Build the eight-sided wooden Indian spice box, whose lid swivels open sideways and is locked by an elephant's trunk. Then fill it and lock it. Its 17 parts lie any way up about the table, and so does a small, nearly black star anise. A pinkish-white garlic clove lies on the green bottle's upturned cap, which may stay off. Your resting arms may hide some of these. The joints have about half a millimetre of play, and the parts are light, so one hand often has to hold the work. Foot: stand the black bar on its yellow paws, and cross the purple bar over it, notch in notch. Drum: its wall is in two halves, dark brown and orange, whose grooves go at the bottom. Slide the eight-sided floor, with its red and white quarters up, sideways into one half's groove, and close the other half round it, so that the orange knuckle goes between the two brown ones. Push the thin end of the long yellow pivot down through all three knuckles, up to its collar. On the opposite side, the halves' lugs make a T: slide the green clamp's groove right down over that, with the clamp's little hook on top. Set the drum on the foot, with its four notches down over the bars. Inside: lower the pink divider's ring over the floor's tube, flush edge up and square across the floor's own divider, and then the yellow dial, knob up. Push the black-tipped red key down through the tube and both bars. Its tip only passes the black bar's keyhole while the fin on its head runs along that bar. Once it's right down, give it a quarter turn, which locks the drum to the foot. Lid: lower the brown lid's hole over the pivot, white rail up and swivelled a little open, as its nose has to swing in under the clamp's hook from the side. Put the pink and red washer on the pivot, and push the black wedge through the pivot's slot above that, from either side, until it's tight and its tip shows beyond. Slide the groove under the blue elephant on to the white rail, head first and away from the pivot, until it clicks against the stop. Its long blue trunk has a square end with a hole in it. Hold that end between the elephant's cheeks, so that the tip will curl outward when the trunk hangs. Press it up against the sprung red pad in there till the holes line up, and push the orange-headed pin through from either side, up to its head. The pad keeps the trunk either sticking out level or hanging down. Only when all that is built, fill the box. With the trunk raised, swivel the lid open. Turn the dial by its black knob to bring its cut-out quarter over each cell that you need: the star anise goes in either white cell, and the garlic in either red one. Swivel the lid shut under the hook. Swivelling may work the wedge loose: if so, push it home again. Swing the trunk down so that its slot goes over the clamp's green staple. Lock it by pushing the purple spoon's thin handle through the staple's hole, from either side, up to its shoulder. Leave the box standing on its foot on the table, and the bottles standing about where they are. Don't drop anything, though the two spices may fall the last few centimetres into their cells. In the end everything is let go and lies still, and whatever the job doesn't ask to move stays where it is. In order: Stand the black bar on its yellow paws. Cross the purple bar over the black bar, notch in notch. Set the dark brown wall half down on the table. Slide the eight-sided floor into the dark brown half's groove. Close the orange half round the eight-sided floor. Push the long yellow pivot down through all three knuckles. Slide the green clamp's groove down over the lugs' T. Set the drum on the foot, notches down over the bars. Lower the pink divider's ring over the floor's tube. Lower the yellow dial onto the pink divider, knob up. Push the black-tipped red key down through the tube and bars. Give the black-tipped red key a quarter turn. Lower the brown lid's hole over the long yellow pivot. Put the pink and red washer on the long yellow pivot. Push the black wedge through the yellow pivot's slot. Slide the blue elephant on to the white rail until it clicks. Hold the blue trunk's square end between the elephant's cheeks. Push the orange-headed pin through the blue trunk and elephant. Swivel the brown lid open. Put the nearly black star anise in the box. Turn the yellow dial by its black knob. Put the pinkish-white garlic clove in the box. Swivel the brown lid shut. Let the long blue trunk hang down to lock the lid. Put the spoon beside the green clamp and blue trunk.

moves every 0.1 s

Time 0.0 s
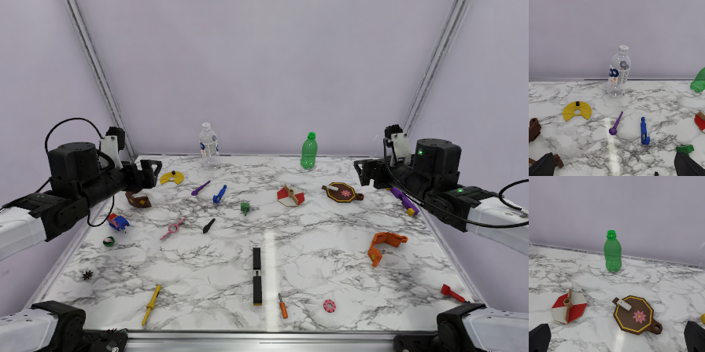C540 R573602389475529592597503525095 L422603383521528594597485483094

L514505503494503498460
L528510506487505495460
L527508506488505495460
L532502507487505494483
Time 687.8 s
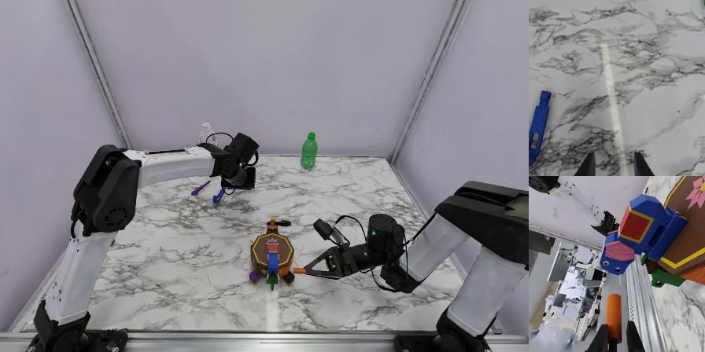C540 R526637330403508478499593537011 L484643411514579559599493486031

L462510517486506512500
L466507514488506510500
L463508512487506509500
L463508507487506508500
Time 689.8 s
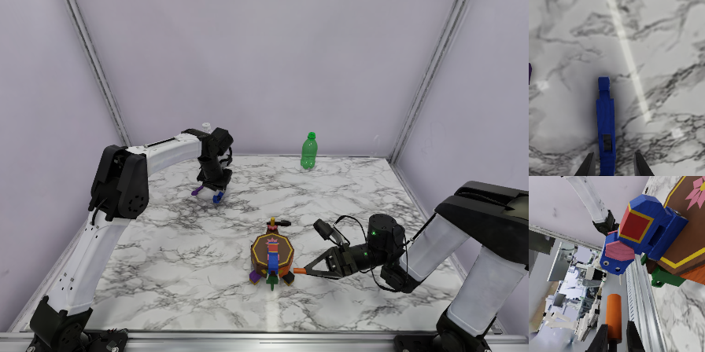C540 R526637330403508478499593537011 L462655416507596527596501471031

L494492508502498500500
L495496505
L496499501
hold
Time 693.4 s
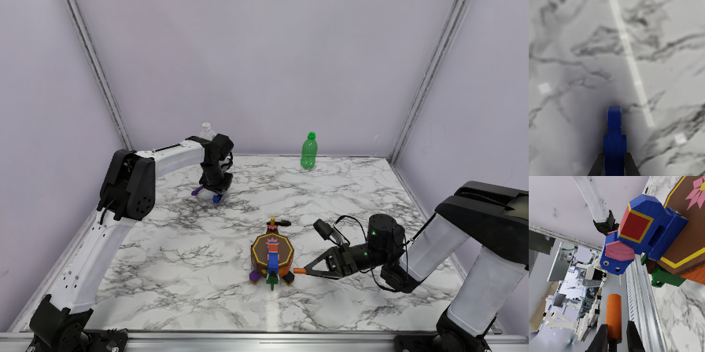C540 R526637330403508478499593537011 L462664421506595529596503472016

L500502499499500500494
L500502498499500500494
L500502498499500500494
L500502499
hold
L500502499
L500502499
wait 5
L499484498
L499467497501500500490
L497446493503500499490
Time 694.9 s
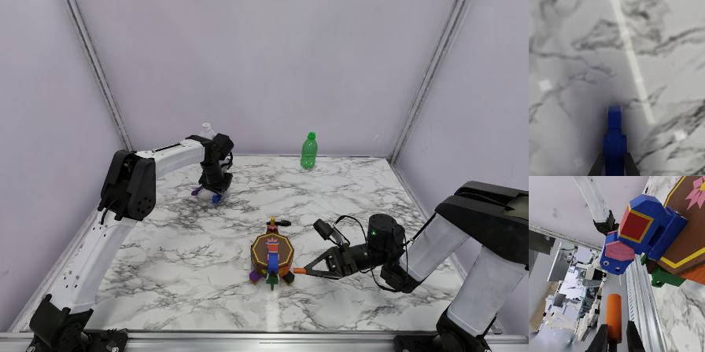C540 R526637330403508478499593537011 L461663420504596527596504472016

L497426491506500497490
L499428495508500496490
L501410493512500494490
L503422497512500494490
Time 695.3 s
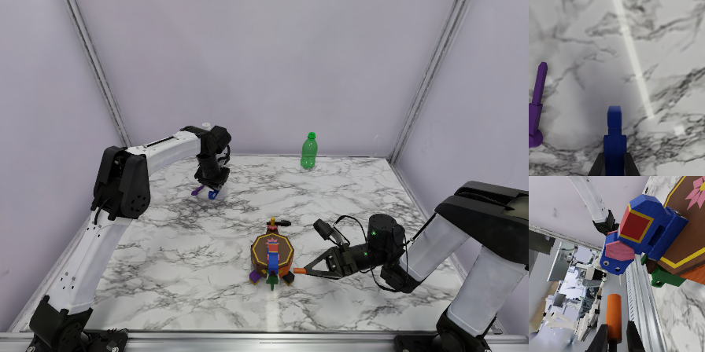C540 R526637330403508478499593537011 L460653417504596527596504472016

L503418490512500494490
L509420478510500494490
L514418466509499493490
L513432471508499494490
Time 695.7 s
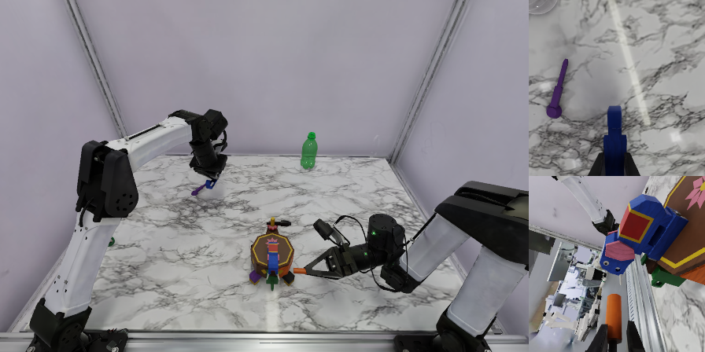C540 R526637330403508478499593537011 L461636412508595531596501472016

L518442468507499494490
L518454469505497495490
L519461465503496496490
L521462462503495495490
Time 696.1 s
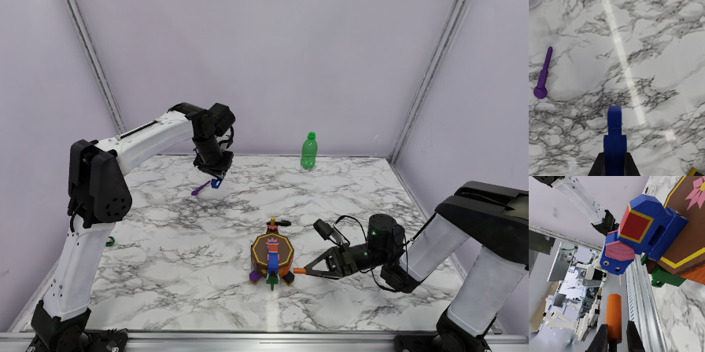C540 R526637330403508478499593537011 L468629403509594531596499473016

L523461460503495494490
L526461459503495494490
L525464460503495494490
L523468460503494494490
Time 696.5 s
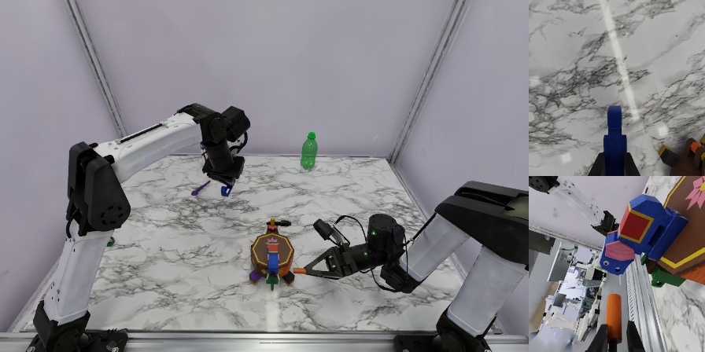C540 R526637330403508478499593537011 L477626391510595529597497475016

L523468460503494494490
L521468459503493494490
L520469459503493494490
L519471458502493494490
